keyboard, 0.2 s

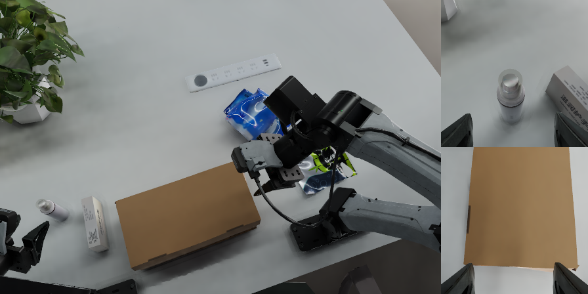R 67 641 228, -56 79 -23, -38 1 93, 60. L -402 702 149, 17 53 83, 98 0 -20, 63. Camera 827, 0 91 42, 100 0 0

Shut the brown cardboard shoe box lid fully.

-
